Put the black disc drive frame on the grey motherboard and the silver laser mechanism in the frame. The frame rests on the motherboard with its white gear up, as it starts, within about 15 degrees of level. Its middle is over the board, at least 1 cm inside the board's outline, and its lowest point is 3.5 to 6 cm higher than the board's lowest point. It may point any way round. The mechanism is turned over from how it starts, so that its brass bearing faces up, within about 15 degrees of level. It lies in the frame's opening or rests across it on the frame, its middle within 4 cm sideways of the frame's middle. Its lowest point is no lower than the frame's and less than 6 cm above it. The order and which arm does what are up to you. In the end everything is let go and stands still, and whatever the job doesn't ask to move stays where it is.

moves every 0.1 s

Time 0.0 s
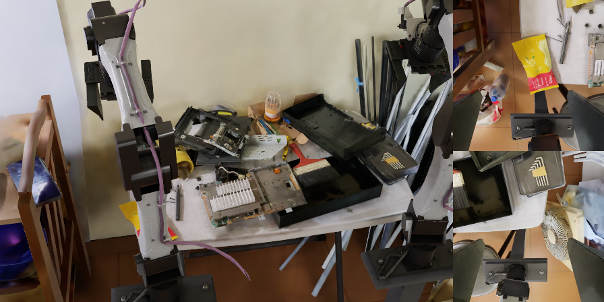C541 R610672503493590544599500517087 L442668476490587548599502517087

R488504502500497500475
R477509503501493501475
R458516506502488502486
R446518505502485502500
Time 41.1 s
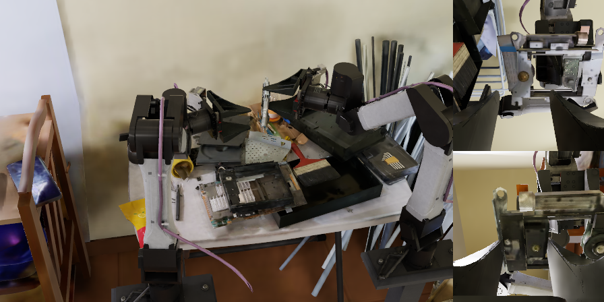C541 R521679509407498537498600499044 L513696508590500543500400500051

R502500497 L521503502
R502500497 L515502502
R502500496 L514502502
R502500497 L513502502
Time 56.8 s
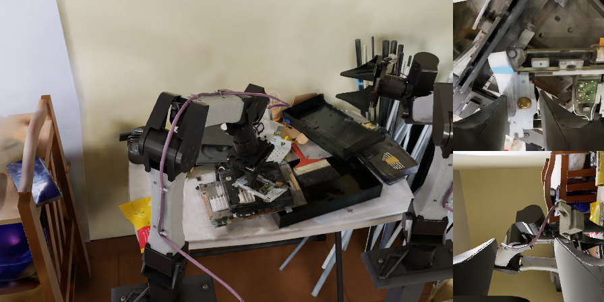C541 R568675515407497536496600499059 L513726482525595519578492437029

L499509498
L498511497
L500500500500500500490
hold
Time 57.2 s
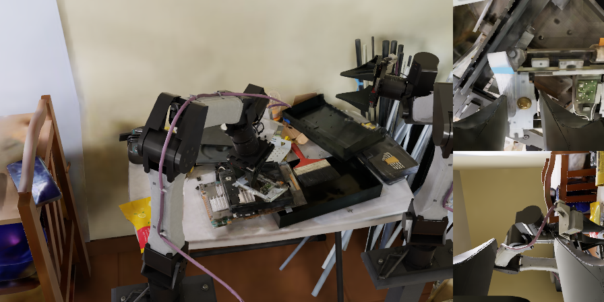C541 R568675515407497536496600499059 L513726482526594521577493437029

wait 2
L500500500500500500514
L500500500500500500512
L500500500500500500510
hold
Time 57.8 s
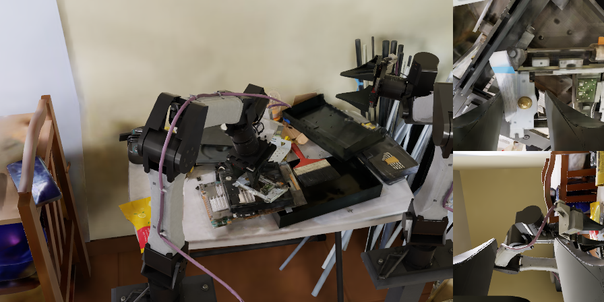C541 R568675515407497536496600499059 L513726482526594521577493437040

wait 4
L500491501503500499500
L501482501505500497500
L501472502507500496500
L501467502507500496500
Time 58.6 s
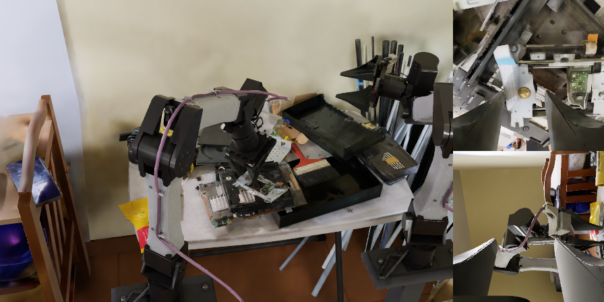C541 R568675515407497536496600499059 L513721482528592525577494437040

L500460500501500499500
L501453501497500502500
L503455506497500502500
L504466508496500502500
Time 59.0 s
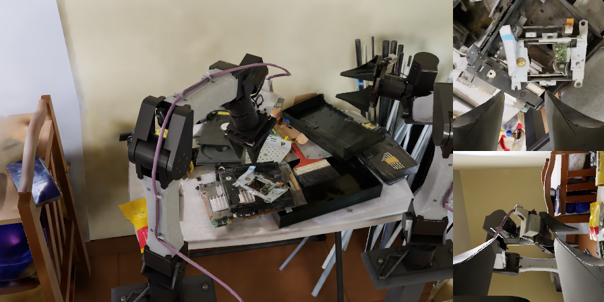C541 R568675515407497536496600499059 L512703481528593525577493437040

L503489505495500503500
L503503505496500502500
L502508503497500502500
L501507503497500502500
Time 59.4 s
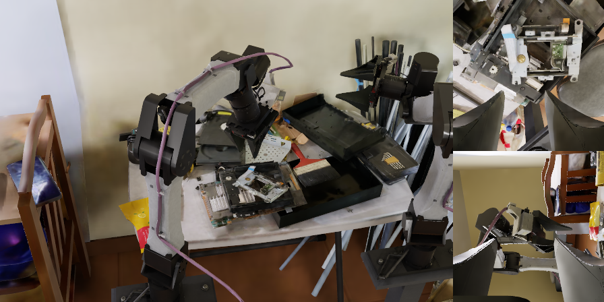C541 R568675515407497536496600499059 L513700482527593523577493437040

L501507503497500502500
L502507503
L501507503
L501507503
L501507503
L501507503
L501507503
L501507503
L501507503
L501507503
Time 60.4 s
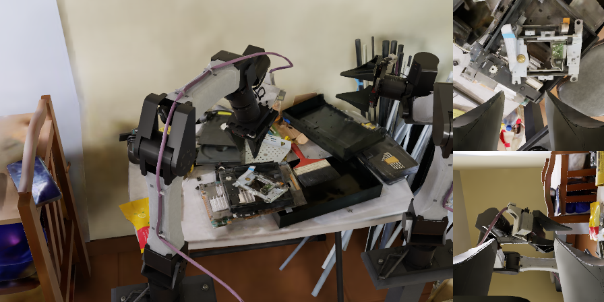C541 R568675515407497536496600499059 L513700482527594523577493437040

L501507503
L501506502
L500503501
hold
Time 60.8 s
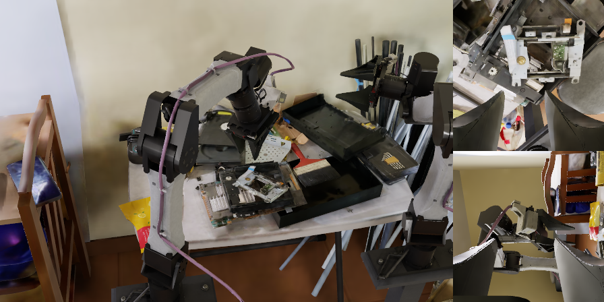C541 R568675515407497536496600499059 L513702482526594521577493437040

hold
hold
hold
hold
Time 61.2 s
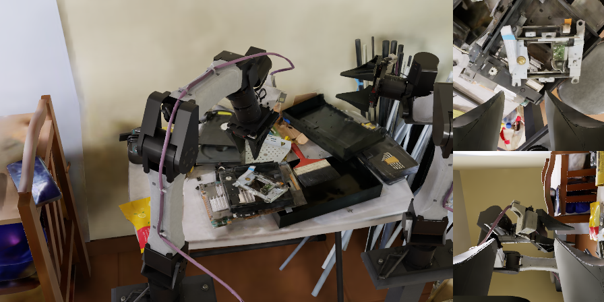C541 R568675515407497536496600499059 L513702482526594521577493437040

hold
hold
hold
hold
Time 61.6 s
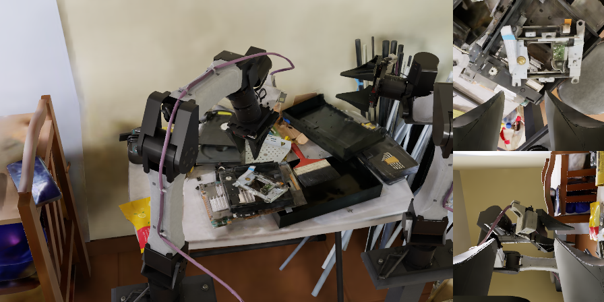C541 R568675515407497536496600499059 L513702482526594521577493437040

hold
hold
hold
hold
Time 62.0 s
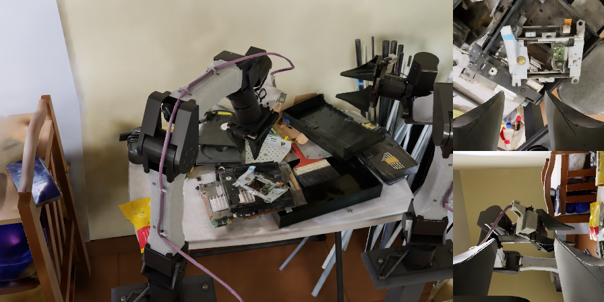C541 R568675515407497536496600499059 L513702482526594521577493437040

done
